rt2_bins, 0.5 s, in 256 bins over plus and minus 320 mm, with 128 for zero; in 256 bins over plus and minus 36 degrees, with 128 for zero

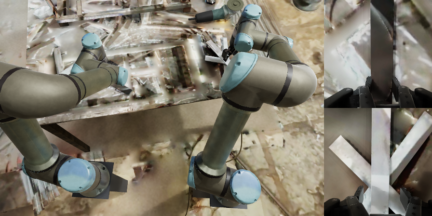R 684 -341 60, 0 0 -100, -61 80 0, 64. L 518 321 19, 0 0 -100, -89 47 0, 37. Camera -47 -3 1017, 38 2 -92, 6 -100 1

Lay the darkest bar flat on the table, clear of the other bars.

0 129 128 118 128 128 128 70 128 128 128 128 128 128 108
